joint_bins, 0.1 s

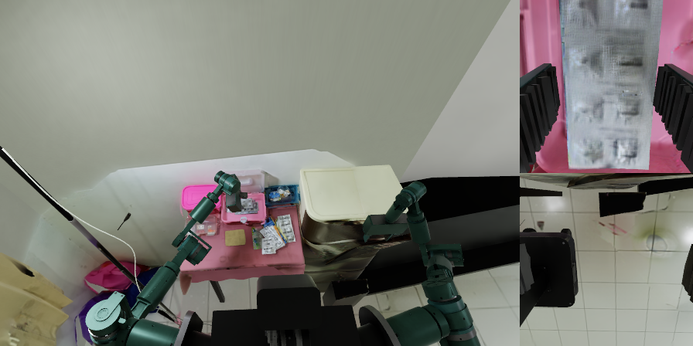R joints -64 49 101 -119 56 142 34, 377 -444 143, 2 0 -100, 1 -100 0, 80. L joints 16 97 -58 -35 -31 87 49, 614 134 95, 22 -20 -95, -98 -3 -21, 52. Camera -126 46 1221, 63 -1 -77, -4 -100 -2

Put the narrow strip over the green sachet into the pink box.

128 128 128 128 128 128 128 255 128 131 130 140 128 116 131 154
